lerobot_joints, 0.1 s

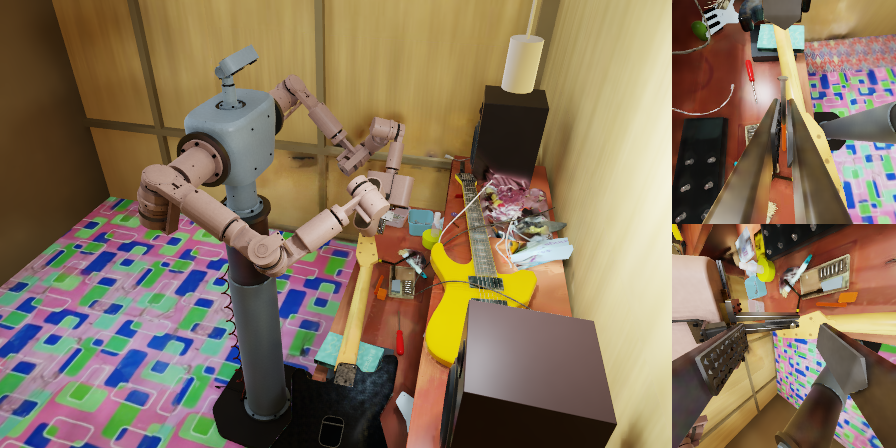R joints -19 78 38 -73 86 82 53, 473 -5 312, 1 67 -75, -1 -75 -67, 65. L joints -136 -93 132 -94 -54 94 27, 472 38 249, 1 -62 -79, -100 0 -1, 4. Camera 781 -1244 1170, -28 78 -56, 94 34 0
{"right_j1.pos": -18.6, "right_j2.pos": 78.4, "right_j3.pos": 38.0, "right_j4.pos": -72.7, "right_j5.pos": 86.2, "right_j6.pos": 81.7, "right_j7.pos": 52.6, "right_grip.pos": 80, "left_j1.pos": -135.6, "left_j2.pos": -93.4, "left_j3.pos": 131.8, "left_j4.pos": -93.9, "left_j5.pos": -53.7, "left_j6.pos": 93.8, "left_j7.pos": 26.9, "left_grip.pos": 5}

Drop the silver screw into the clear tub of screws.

{"right_j1.pos": -18.4, "right_j2.pos": 78.4, "right_j3.pos": 38.0, "right_j4.pos": -72.9, "right_j5.pos": 86.2, "right_j6.pos": 81.8, "right_j7.pos": 52.7, "right_grip.pos": 80, "left_j1.pos": -135.6, "left_j2.pos": -93.4, "left_j3.pos": 131.8, "left_j4.pos": -93.9, "left_j5.pos": -53.7, "left_j6.pos": 93.8, "left_j7.pos": 26.9, "left_grip.pos": 0}
